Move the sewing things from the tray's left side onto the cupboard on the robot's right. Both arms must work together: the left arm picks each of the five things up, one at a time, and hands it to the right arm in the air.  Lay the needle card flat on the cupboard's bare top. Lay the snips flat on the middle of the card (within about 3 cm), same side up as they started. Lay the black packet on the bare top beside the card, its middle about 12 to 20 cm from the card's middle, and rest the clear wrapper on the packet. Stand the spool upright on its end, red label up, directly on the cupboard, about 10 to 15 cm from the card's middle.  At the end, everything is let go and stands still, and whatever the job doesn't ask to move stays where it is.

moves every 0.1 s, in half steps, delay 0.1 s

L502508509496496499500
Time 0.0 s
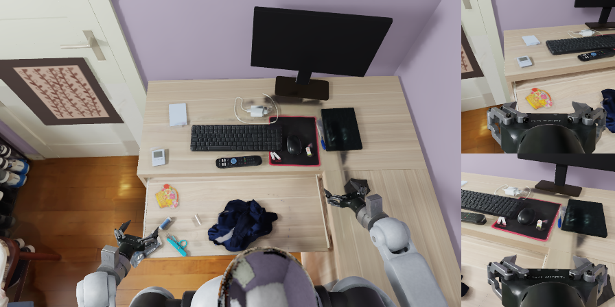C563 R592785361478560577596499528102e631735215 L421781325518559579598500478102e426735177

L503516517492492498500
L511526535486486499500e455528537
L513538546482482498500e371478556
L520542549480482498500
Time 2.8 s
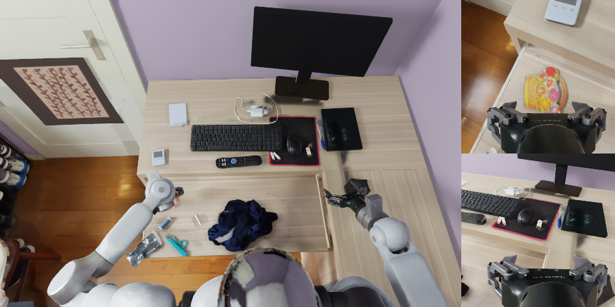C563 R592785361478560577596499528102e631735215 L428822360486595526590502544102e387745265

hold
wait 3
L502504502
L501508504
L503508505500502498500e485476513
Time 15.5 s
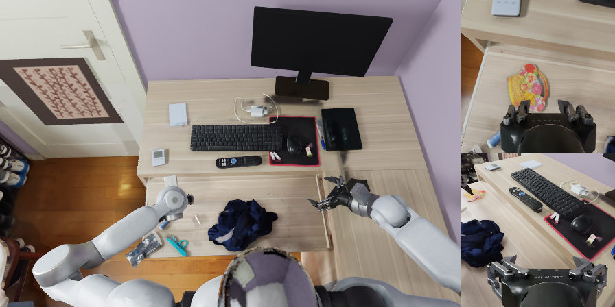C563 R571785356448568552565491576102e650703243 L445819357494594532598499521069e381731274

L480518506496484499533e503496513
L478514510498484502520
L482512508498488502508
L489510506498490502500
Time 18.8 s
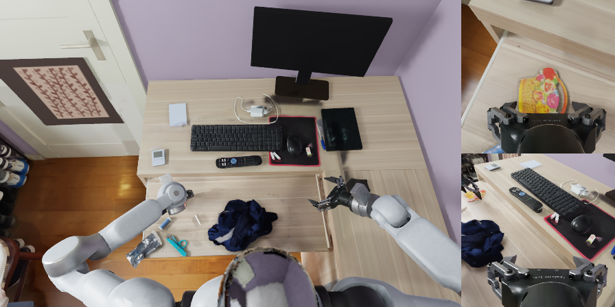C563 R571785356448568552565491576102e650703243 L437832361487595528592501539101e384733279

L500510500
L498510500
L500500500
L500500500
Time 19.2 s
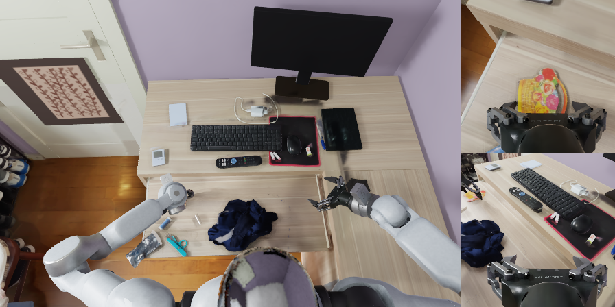C563 R571785356448568552565491576102e650703243 L438832362487595528592501538102e384733279

hold
L500500500
L500500498
L498500498
L499496496
L498492491
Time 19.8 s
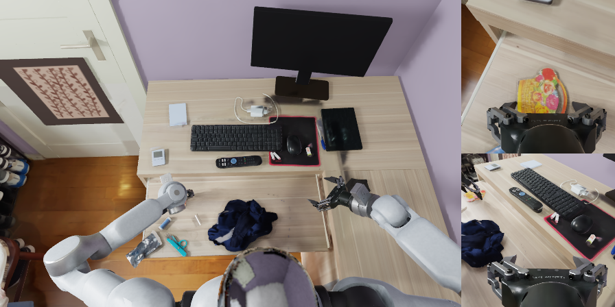C563 R571785356448568552565491576102e650703243 L438832362487595528592501538102e384733280

L499492494502500500495
L500496498502500500495
L500500498500500500490
L498500500500500500490
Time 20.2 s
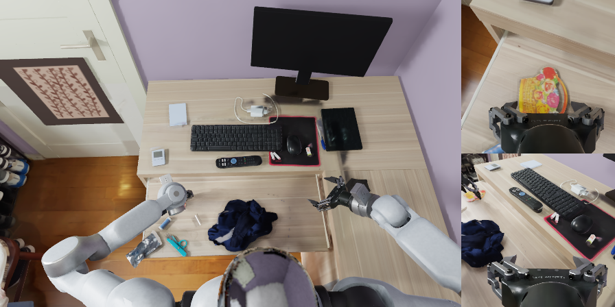C563 R571785356448568552565491576102e650703243 L437831361487595528592501538096e383733279

L500500500500500500490
L500500500500500500490
L500500500500500500490
L500500500500500500495
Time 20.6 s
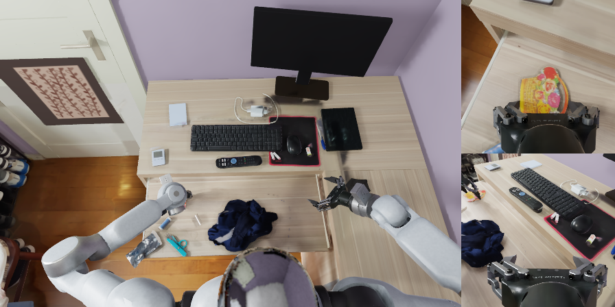C563 R571785356448568552565491576102e650703243 L437831361487595528592501538089e383733279

L500500500500500500495
L500500500500500500495
L500500500500500500505
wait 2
R494500499498496500500 L498488498
R488500497498492498500 L499478496
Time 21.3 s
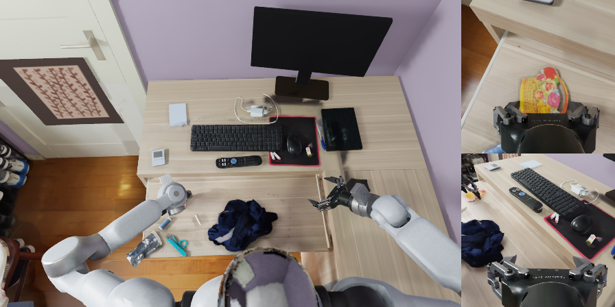C563 R570785356448568551564492576102e651700245 L437831360487595528592501539089e383732279

R480498498499484496500 L508460493502504498500
R473500494499478496500 L518446492502508498500
R473500494497476493500 L537450490502516498500
R473504492497476493500 L555462489505524497500
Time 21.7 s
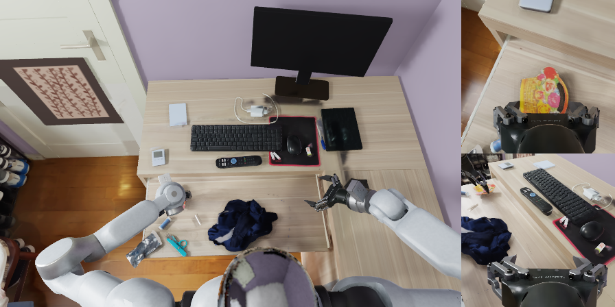C563 R565784356443570543553491584102e651691256 L440822358489595529594500533089e381730278

R471504492498474491500 L565472485507530497500
R471506490495474493500 L567474484507532497500
R471500494497476493500 L569474484507532497500
R473502494497476493500 L568472486507532497500
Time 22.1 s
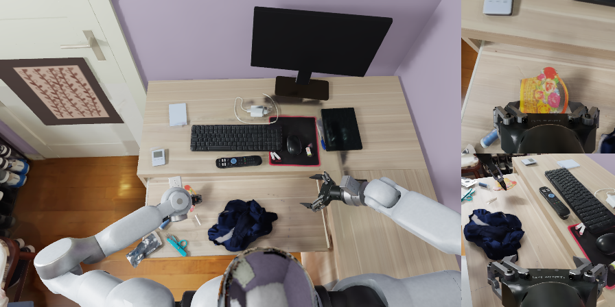C563 R559785354440573532537490593102e648678270 L453817355497594535599498512089e381729278

R469500493497476493500 L569474484505532497500
R470500496499476494500 L571474484505532497500
R468500495499474494500 L569474484507532497500
R470502496497476493500 L569474484507532497500
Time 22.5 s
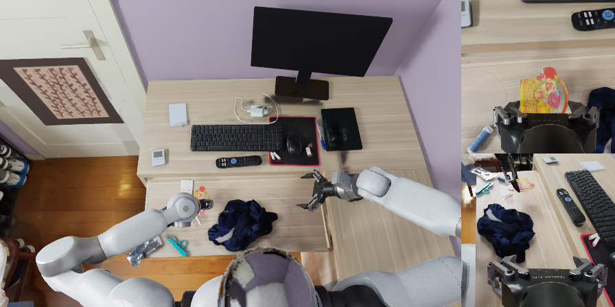C563 R552785352438576520519490598102e643672282 L466813352507592538599497489089e382729280

R470502496497476493500 L569476484505532497500
R470504496499476496500 L570476486505532497500e508490530
R470506498499476494500 L570480488507532497500e510486537
R472508496497476493500 L572482491507532497500
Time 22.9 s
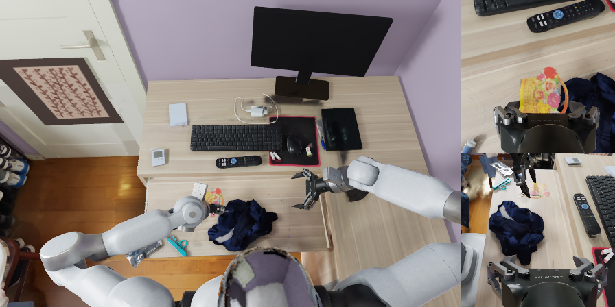C563 R546786351439579508502492600102e637668293 L480808350517591539594497466089e384729284

R470504496497474493500 L572486489505532497500
R472506498499474494500 L569486492507530497500
R467506499499476496500 L567486492506530499500e521484547
R470508496497476495500 L570486490504532499500e521474554
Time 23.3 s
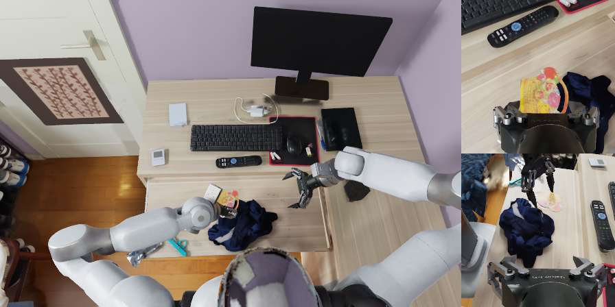C563 R540787350442582496483493598102e629665304 L495806347527589537584497446089e387728291

R470508496497476493500 L567486494506532499500
R470506498499476494500 L565490493506530499500
R470506498499476496500 L565488491505530497500
R474508498499478496500 L556488496504526499500e527458555
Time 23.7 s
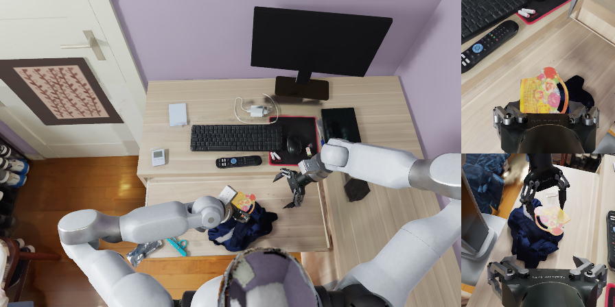C563 R534788348447584485466496594102e621664312 L509803345537587533569498428089e392724301

R482506500499486496500 L537494500504518501500e521462543
R486506497499488496500 L531494500504516499500
R491508496500488498500 L529494498504514499500
R490508498500488498500 L527494498502512500500e520470531
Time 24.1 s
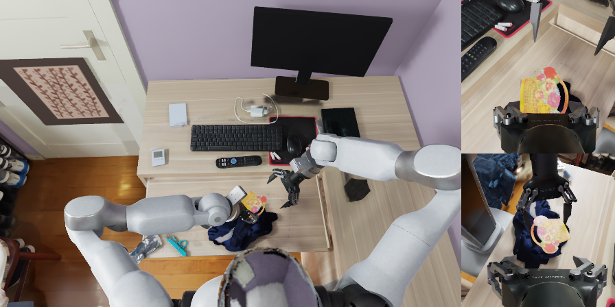C563 R532789348451585479457497590102e615664317 L516802344541586530560500420089e396718309

R492508498498492498500 L523496499502510500500e519458535
R492506498500494500500 L516496503502508500500
R497504497500496500500 L511500498
R496504499500496500500 L510498502502504500500e512466521
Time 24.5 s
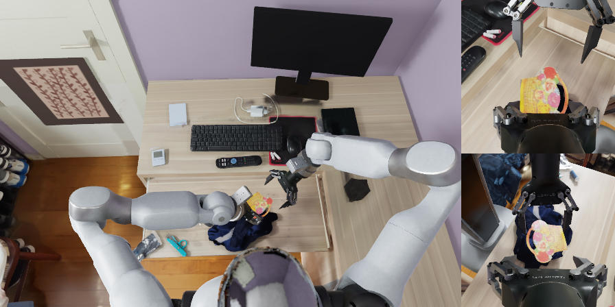C563 R531791348453585477453498588102e613665320 L520801343543586528555500416089e400712314

R496504499500494498500 L510496502502506500500e515454526
R497504497 L510496502502506500500
R494504499498496500500 L510498500502506500500
R497504497498496500500 L513498499e516462520
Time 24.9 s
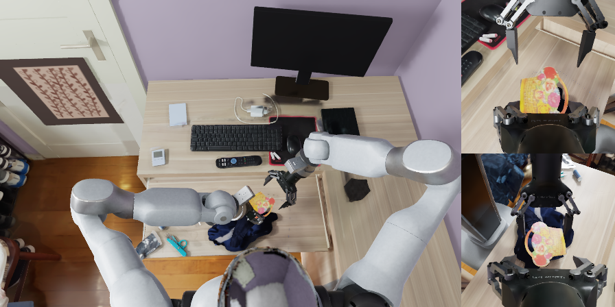C563 R530792347455586475451499587102e611665321 L523801343544585527551501414089e402707317

L506498501e513462517
L499498504
hold
hold
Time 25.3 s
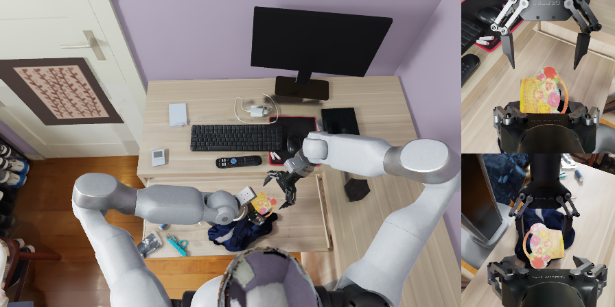C563 R530792347455586475450499587102e610666321 L523800343544585527551501414089e404704319

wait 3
R495510497
R489518494
R484528488 Le512464513
R480534488502498500500 Le515454515
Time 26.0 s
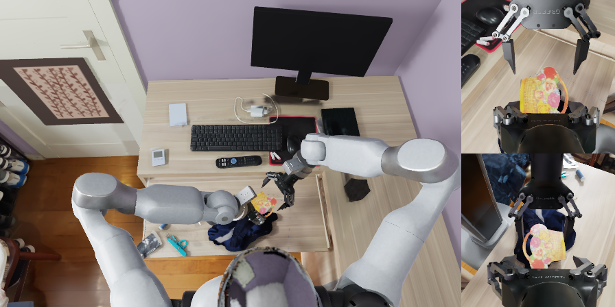C563 R528795346455586475450499586102e609667323 L523800343545585527551501414089e404703319

R483532486
R484526486
R490518490 Le516460514
R491514492 Le519452516
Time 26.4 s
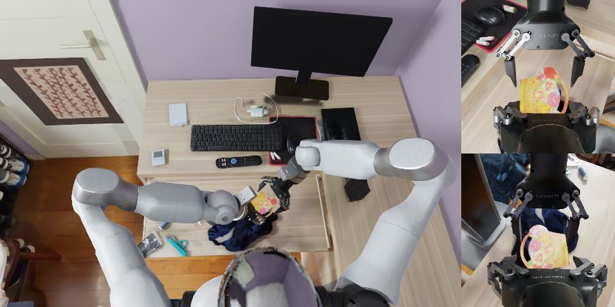C563 R525800344455586475449498586102e607670325 L523801343545585527551501414089e406698321

R495508497500500500495
R498502498500500500495
R500500500500500500490
R500500500500500500490
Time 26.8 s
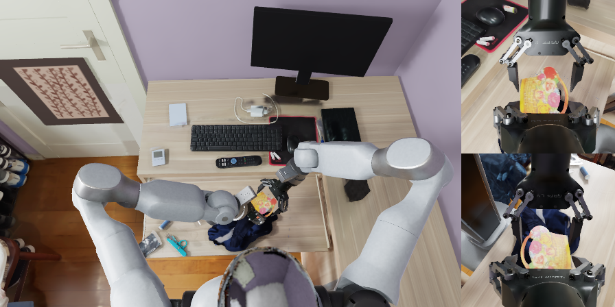C563 R524801344455586474449498586096e607671326 L523801343544585527551501414089e408695322

R500500500500502500490
R500500500500502500490
R500500500500500500490
R500500500500500500495
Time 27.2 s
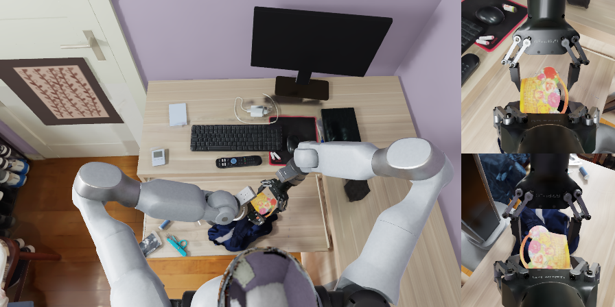C563 R524801344455586475449498586090e607671325 L523801343544585527551501414089e408694323

R500500500500500500495
R500500500500500500495 L502500502500500498514
R500500500500500500505 L502500502500500498513
L498500500500500500510
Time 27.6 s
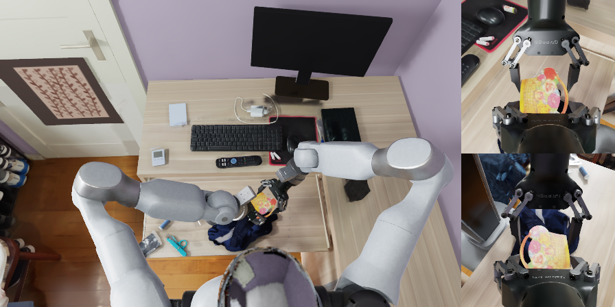C563 R524801344455586475449498586090e607671325 L523800344545585528551501414099e408694323

hold
hold
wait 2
R511498504 L495492495
R520494510 L491484494
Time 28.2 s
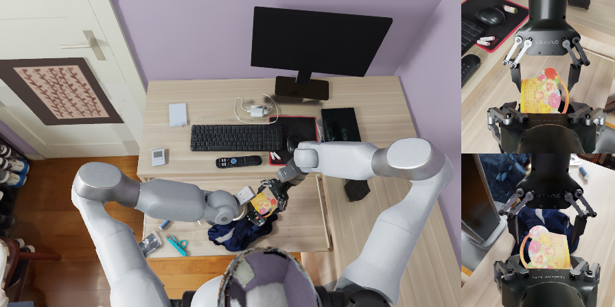C563 R525801344455585474449498586090e608671325 L523800343545585527551501414101e407692322

R542492515500506500500 L479474491500504502495
R556492516502510502500 L470468485500506502495e481448486
R567496502502516502500 L456482486502512502490e476444480
R566498488499522504500 L444500486501520506490
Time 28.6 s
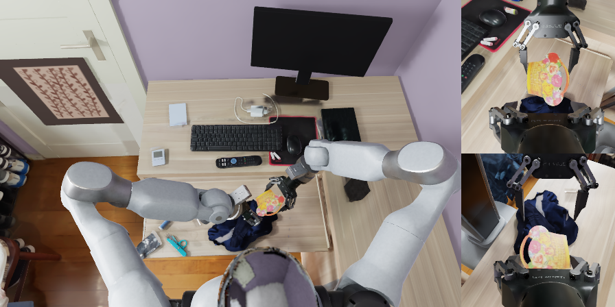C563 R535800346452585478455497589090e615670319 L517795341545585525546502411095e403686319

R566500479499524506500 L433512488500522508490
R568500480499524506500 L435512490500524508490
R566500479499524506500 L431516487500524508490e479458473
R565498481501524506500 L430516493502522509490e485456476
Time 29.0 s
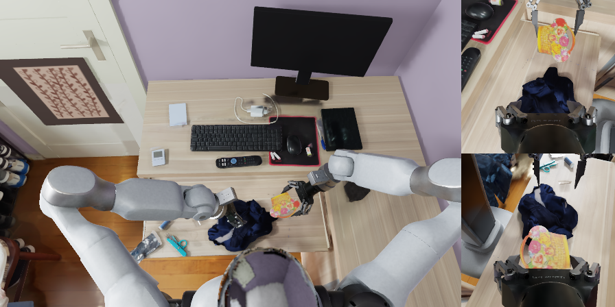C563 R548800343446583487471496596090e628671307 L504797338544588517529504404081e397679313

R566498479501524506500 L429516495500524508490
R565498481499524506500 L432514494500524508490
R563500481499524506500 L429514497502522509490
R565500481501524506500 L432514494501522506490
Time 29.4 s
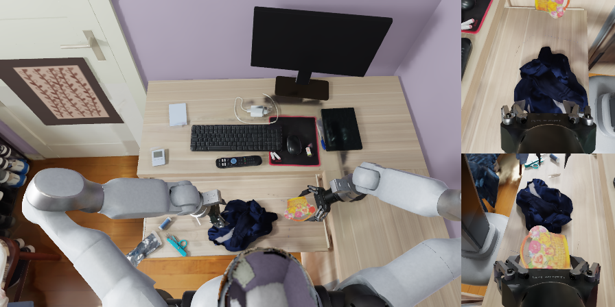C563 R562800339441581496488495599090e640674290 L490800336542590510510506401068e393672308

R565498481501524506500 L432516494501524506490
R563498483501524506500 L430516493500524508490
R563498485501524506500 L430514491500522508490
R565498483499524506500 L433514490502522509490
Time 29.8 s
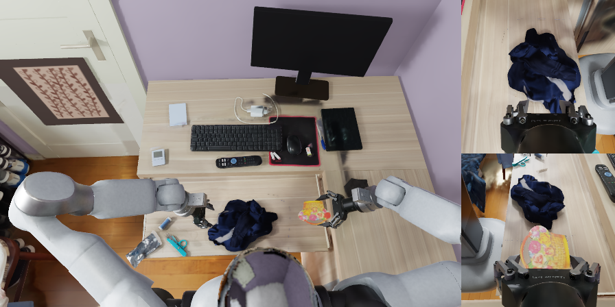C563 R576800335438578507505495600090e648684267 L476803333538592503492507401055e390669303

R564498487501526506500 L434516486500524508490e481500475
R563496493503526507500e491688314 L434516482500524508493e479504475
R557490502506530511500 L434516484501522506500
R568494498505528507500 L434516482501524506500
